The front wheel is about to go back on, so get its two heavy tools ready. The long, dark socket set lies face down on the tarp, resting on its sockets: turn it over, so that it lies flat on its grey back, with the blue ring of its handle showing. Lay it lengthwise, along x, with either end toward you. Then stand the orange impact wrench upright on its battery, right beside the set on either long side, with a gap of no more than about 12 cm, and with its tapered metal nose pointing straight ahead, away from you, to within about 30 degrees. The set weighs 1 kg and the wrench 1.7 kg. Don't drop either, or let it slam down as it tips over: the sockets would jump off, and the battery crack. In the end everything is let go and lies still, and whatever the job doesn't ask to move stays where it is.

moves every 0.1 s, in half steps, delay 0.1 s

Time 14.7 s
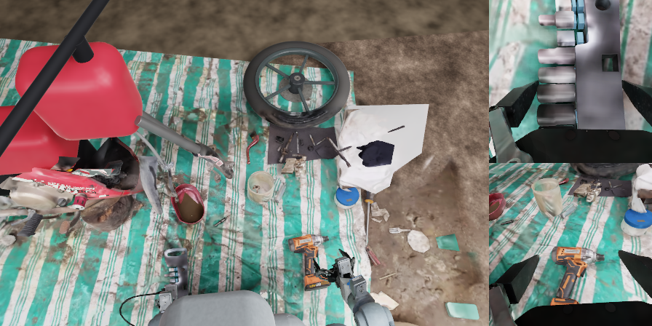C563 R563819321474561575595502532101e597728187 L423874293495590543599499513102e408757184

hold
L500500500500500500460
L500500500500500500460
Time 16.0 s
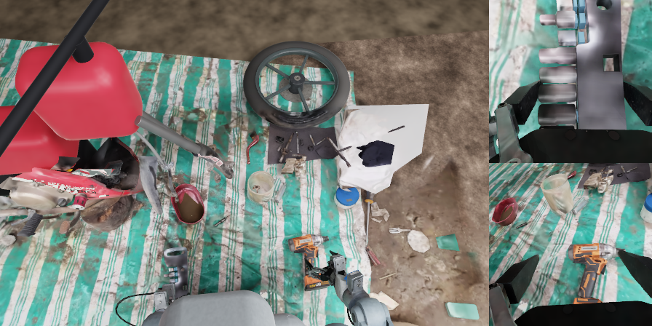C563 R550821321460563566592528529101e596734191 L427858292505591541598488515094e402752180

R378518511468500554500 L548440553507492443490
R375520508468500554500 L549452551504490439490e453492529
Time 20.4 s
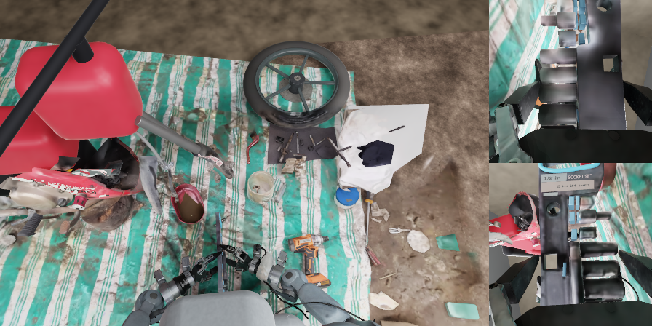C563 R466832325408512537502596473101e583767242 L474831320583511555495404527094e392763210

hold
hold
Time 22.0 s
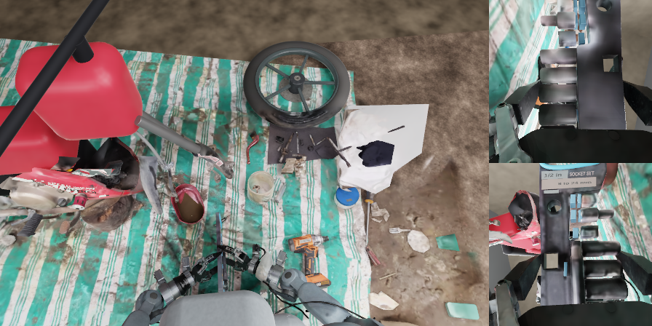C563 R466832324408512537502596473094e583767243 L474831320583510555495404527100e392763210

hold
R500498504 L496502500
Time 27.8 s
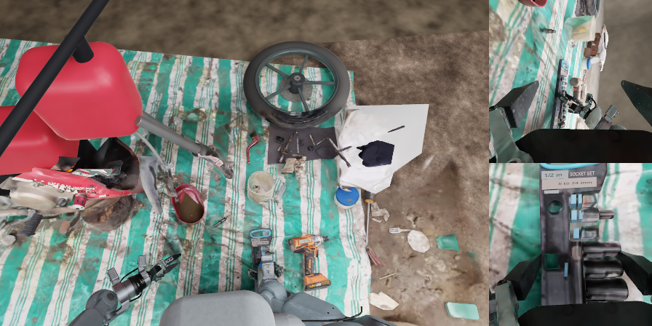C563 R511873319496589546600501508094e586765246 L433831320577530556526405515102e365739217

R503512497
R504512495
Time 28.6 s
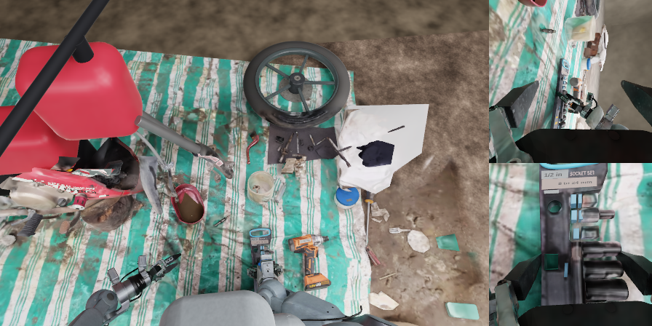C563 R510873320496589546600501508094e586765246 L433831320577530556526405515102e365739217

hold
hold
R503500497500500500514
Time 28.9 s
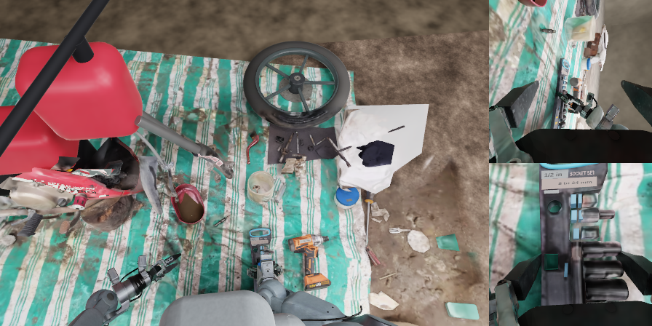C563 R510872320496589546600501508094e586765246 L433831320577530556526405515102e365739217

R503500499500500500509
R500500500499500502507
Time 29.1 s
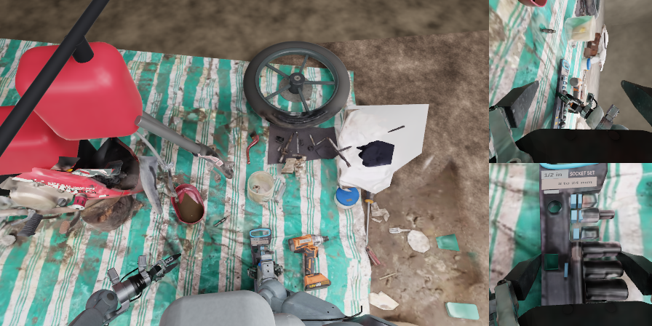C563 R510872320495589546600501508096e586765246 L433831320577530556526405515102e365739217

R505506493
R507508494
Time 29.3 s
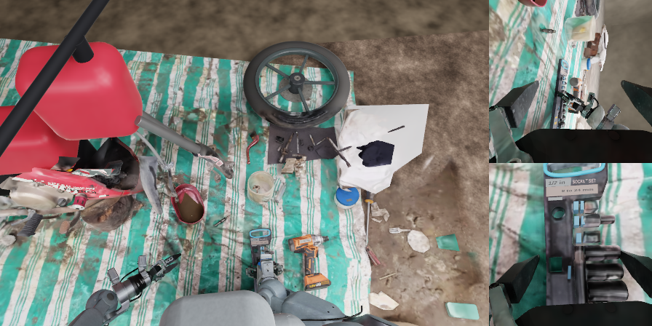C563 R510872320495589546600502508101e586765246 L433831320577530556526405515102e365739217

R504506495
R502504494
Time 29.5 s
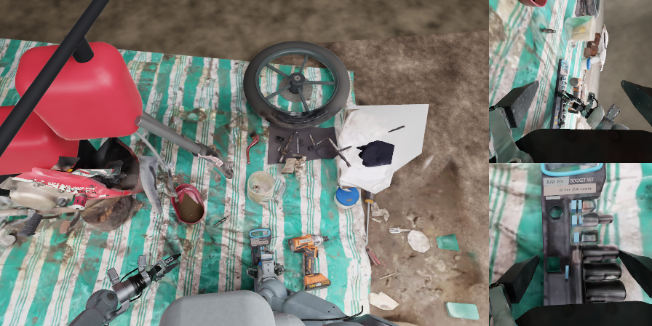C563 R510872320495589546600502508101e586765246 L433831320577530556526405515102e365739217

R500480496
R499460497
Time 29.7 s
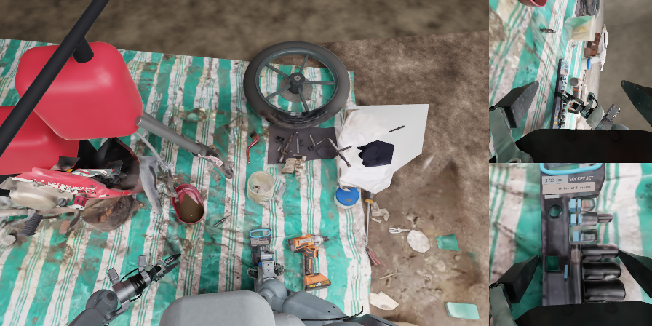C563 R510871319495589545600501508101e587765246 L433831320577530556526405515102e365739217

R501412503498500499500
R506376502496500499500
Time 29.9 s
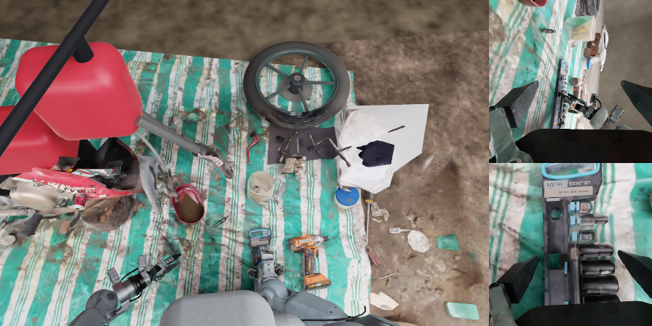C563 R512865319497590544600500508101e590763246 L433831320577530556526405515102e365739217

R544398508473508492500
R587442508446516484500e501496541
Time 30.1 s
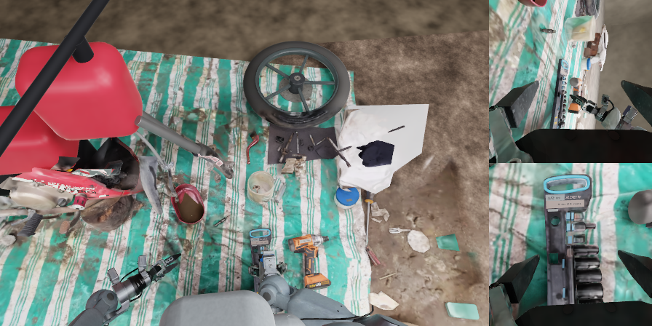C563 R515855316500594534600498506101e592761248 L433831320577530556526405515102e365739217

R617456530443520476500
R618460532443520476500
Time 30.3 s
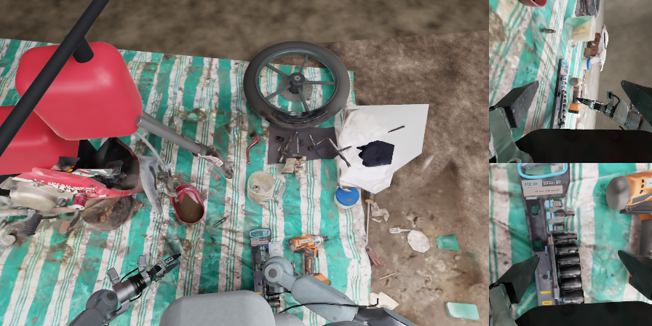C563 R524852316507598516600492502101e592761252 L433831320577530556526405515102e365739217

R614468522443518476500e538402690
R627468527444518472500e548340733
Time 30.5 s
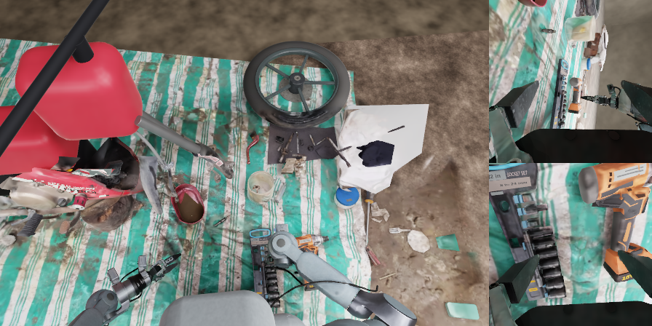C563 R533849316513599493599487498101e592757264 L433831320577530556526405515102e365739217

R628504530466510476500e528378650
R611542534489504483500e511444556
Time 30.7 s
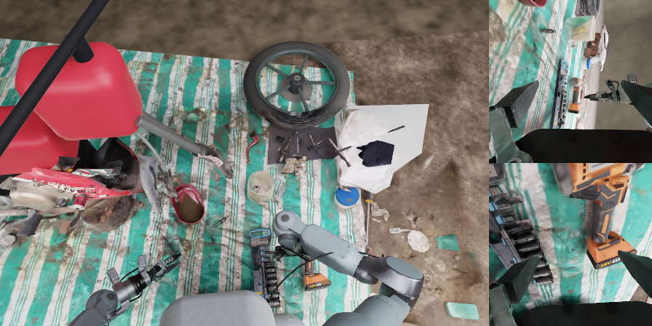C563 R546847321521594475597477496101e597743284 L433831320577530556526405515102e365739217

R566548502494502493500
R533530498
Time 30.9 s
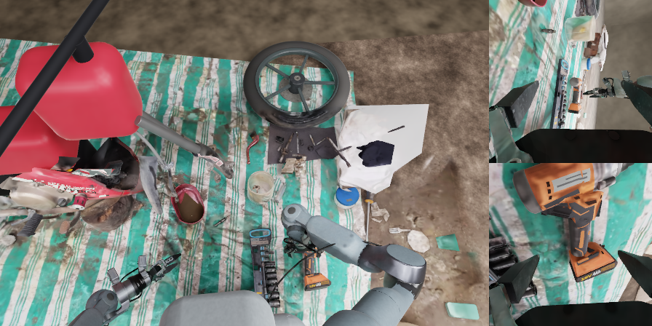C563 R553852320523593472597475496101e597740287 L433831320577530556526405515102e365739217

R512512502
R507506498e502486511
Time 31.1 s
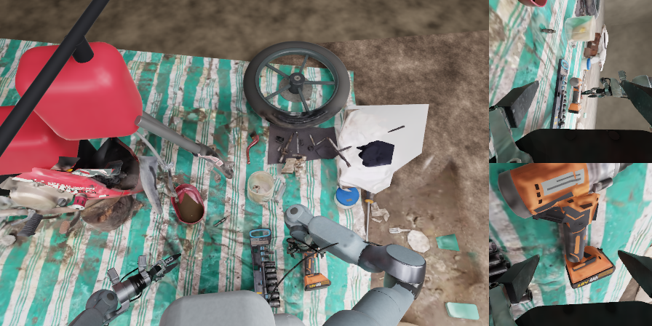C563 R555854321523593472597475496101e597739288 L433831320577530556526405515102e365739217

Re502486511
R506498502
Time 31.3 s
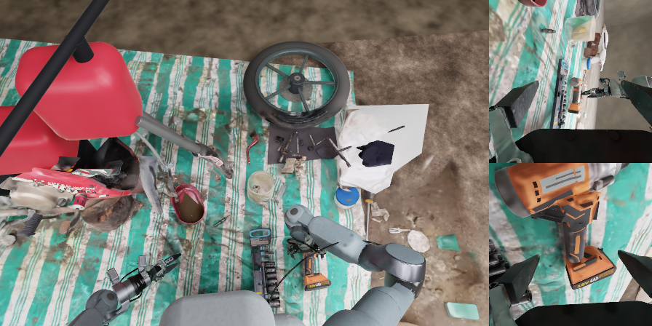C563 R555854320523593472597475496101e597739289 L433831320577530556526405515102e365739217

R506498502
hold
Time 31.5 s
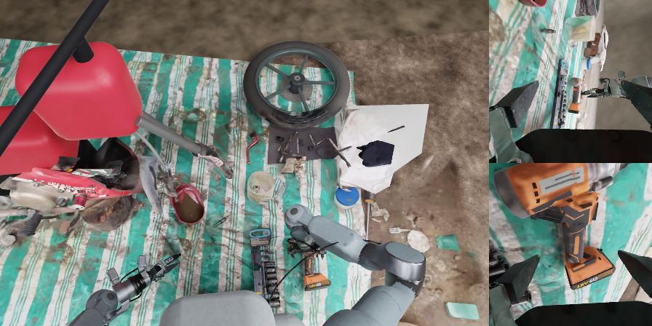C563 R555854320523593472597475496101e598738289 L433831320577530556526405515102e365739217

hold
hold
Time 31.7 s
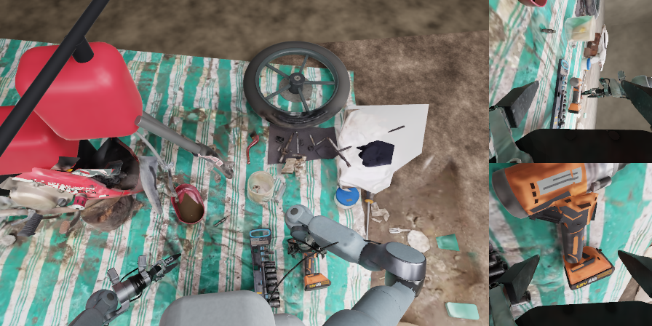C563 R555854321523593472597474496101e598738289 L433831320577530556526405515102e365739217

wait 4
R501510496500502500471
R504520495500504500471
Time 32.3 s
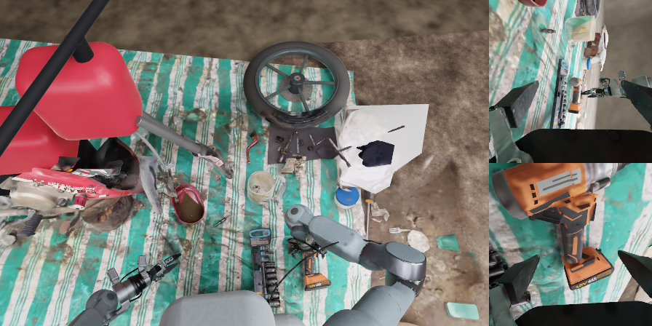C563 R555854321523593472597475495094e598738289 L433831320577530556526405515102e365739217

R509544493501504498479
R507560492500502500495e481502521
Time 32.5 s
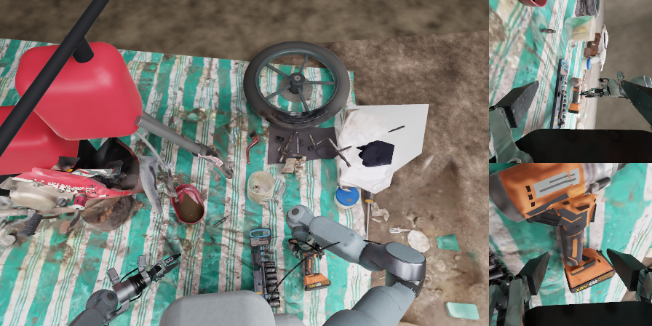C563 R556858321523593472596474493073e597739289 L433831320577530556526405515102e365739217

R508558490e478496528
R516546502
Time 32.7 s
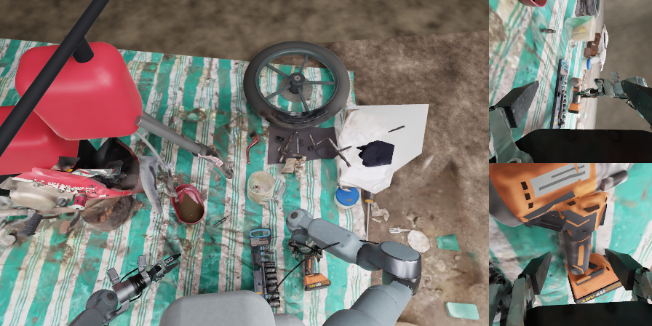C563 R556863319522593471597475493072e596739290 L433831320577530556526405515102e365739217

R509532505
R501520498
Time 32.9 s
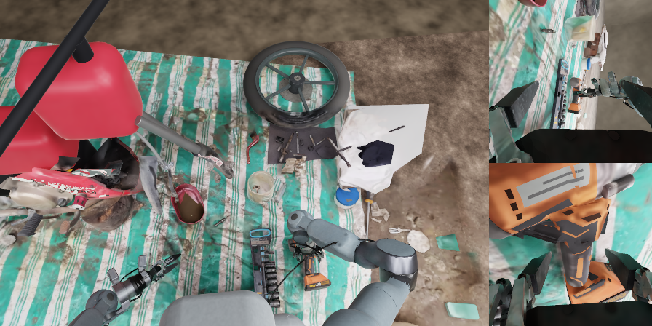C563 R558868320522593472596475493072e594739292 L433831320577530556526405515102e365739217

R500510496e492494514
R499506497e495492513
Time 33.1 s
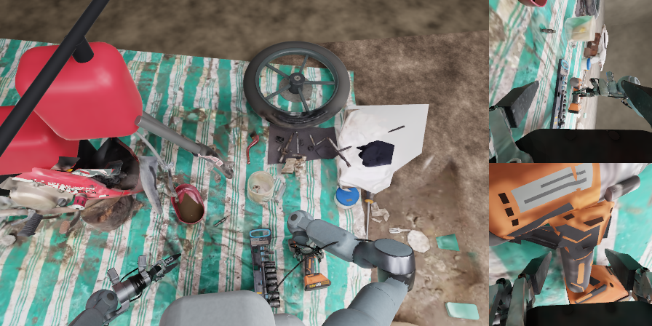C563 R558869319522593471596475493072e593739293 L433831320577530556526405515102e365739217

hold
hold
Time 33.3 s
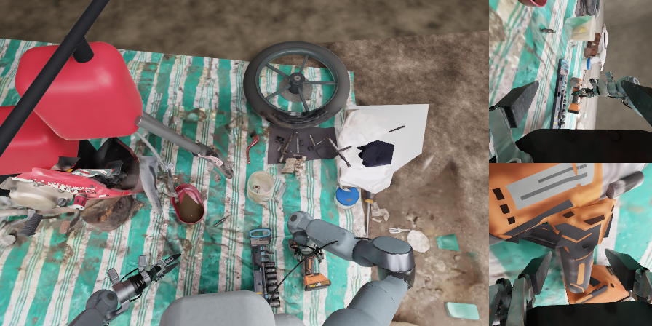C563 R558869320523593471596474493072e593739294 L433831320577530556526405515102e365739217

R496500500
R496500500
hold
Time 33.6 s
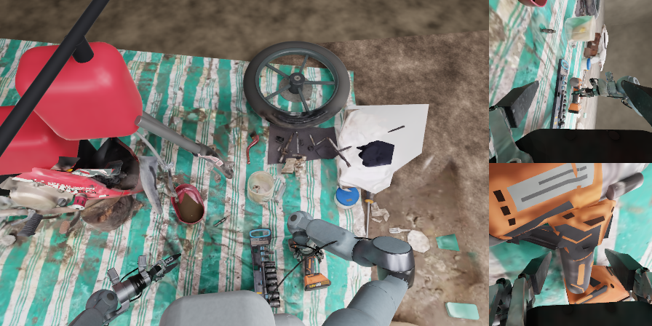C563 R558869320523593471596474493072e593739294 L433831320577530556526405515102e365739217

hold
hold
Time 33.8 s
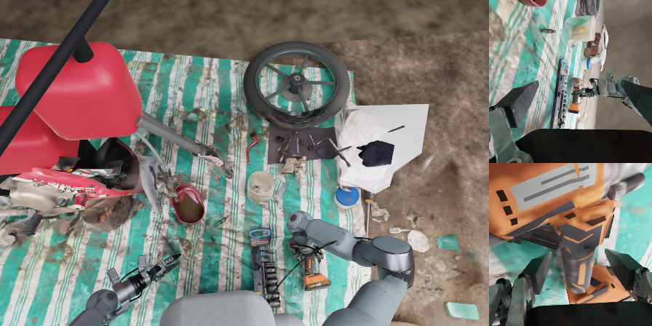C563 R558869320523593471596475493072e593739294 L433831320577530556526405515102e365739217

hold
R499500502500500500460
R500502506500500500460
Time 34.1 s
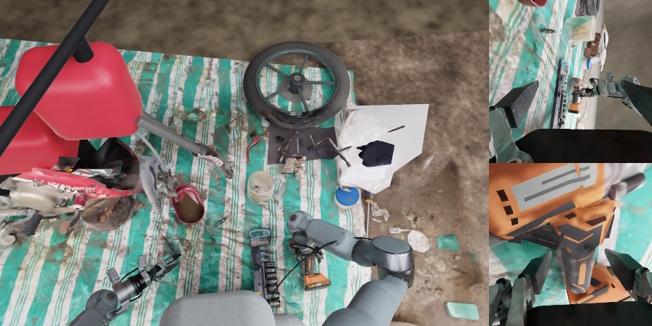C563 R558869320523593471596475493062e592739294 L433831320577530556526405515102e365739217

R500502504501500498460
R501502503501502498460e496494509
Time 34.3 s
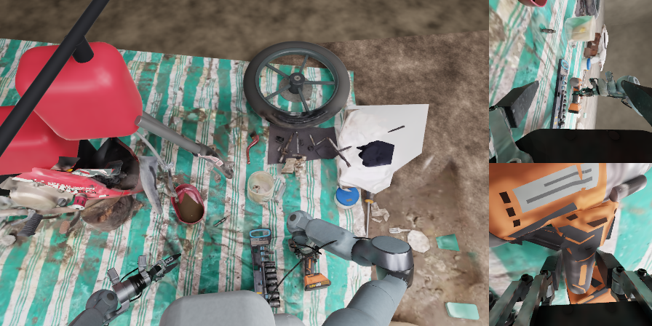C563 R558869320523593471596474494041e592739294 L433831320577530556526405515102e365739217

R501500503500502500462e499492508
R501500503500502500462
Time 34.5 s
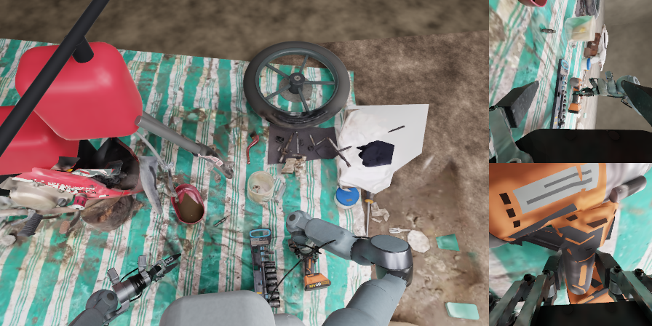C563 R558869320523593471596474493039e592739295 L433831320577530556526405515102e365739217

R501500503500500500462
hold
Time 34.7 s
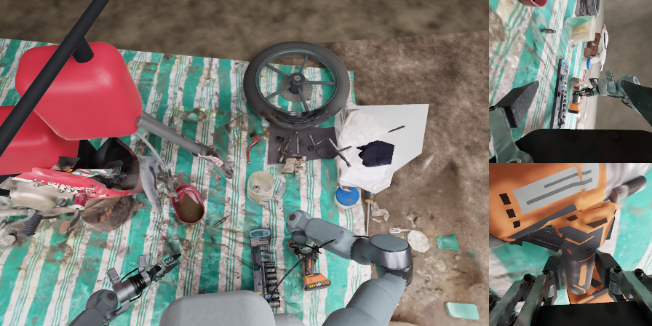C563 R558869320523593471596474493039e592738295 L433831320577530556526405515102e365739217

R501492503
R501482503
R501458503
R502434507
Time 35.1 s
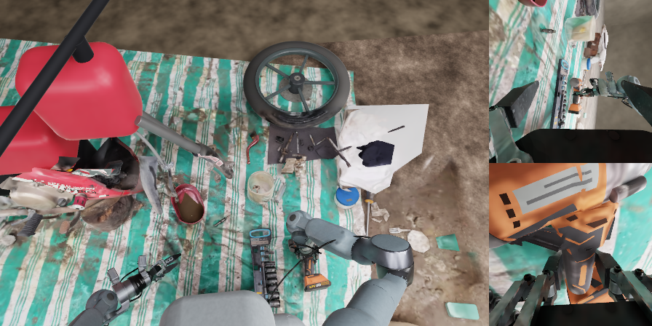C563 R558868319523593471596474493039e593737295 L433831320577530556526405515102e365739217

R487414512508496507490e546438503
R470404512514490514490e555426495
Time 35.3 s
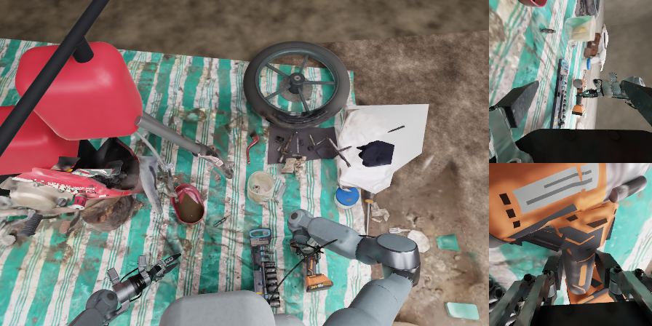C563 R558859319522593472596475493039e598732294 L433831320577530556526405515102e365739217

R442404506522478526490
R420410497529468537490
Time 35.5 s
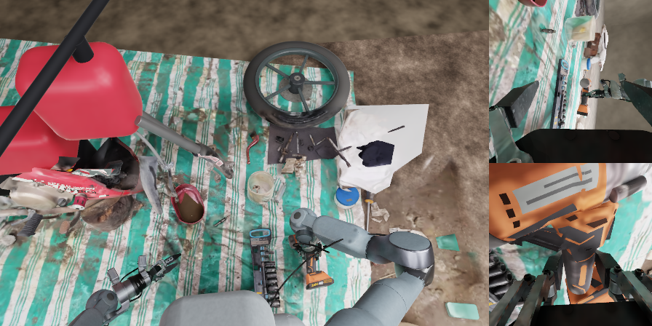C563 R556853320519596478598480496039e602727293 L433831320577530556526405515102e365739217

R410410489530466539490
R407408490532468540490
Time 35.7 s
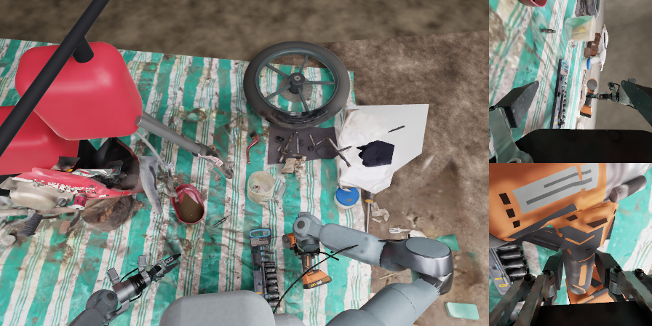C563 R547843319506600492599495509039e611719286 L433831320577530556526405515102e365739217

R407408497534468541490
R409408493532468540490
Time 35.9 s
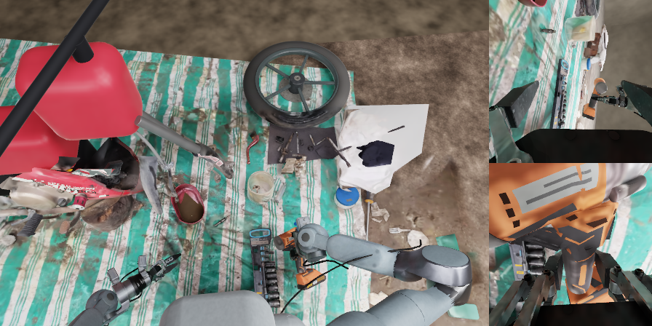C563 R541837319496600502598504517039e615716281 L433831320577530556526405515102e365739217

R406440490529468541490
R401470490531468542490
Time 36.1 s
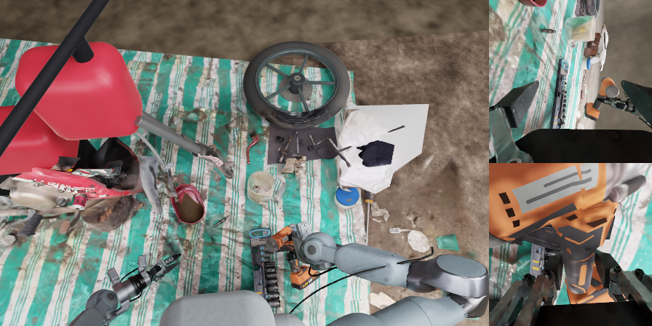C563 R533830319482598512595514529039e619712275 L433831320577530556526405515102e365739217

R405490485530470539490
R409494480528470539490
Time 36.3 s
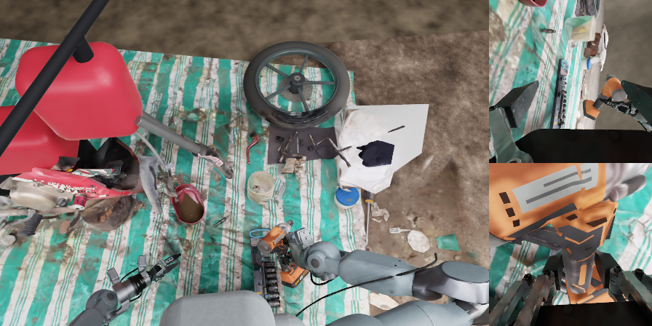C563 R523828319467592520588522542039e620711272 L433831320577530556526405515102e365739217

R407490486530470539490
R408490495532470540490
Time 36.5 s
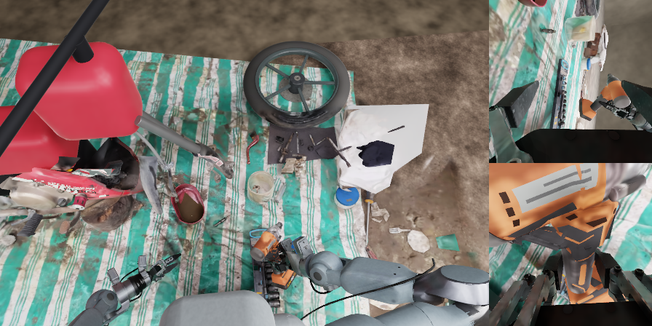C563 R515828316452584525579528554039e620712271 L433831320577530556526405515102e365739217

R406490494532470540490
R404490493532470540490
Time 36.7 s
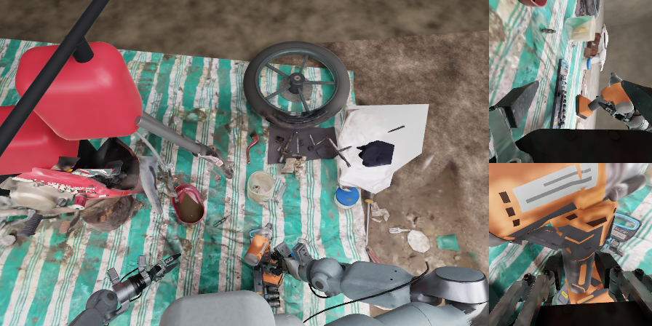C563 R507828315439574528568531566039e619715272 L433831320577530556526405515102e365739217

R406488494532468540490
R405486496532468540490e463572512
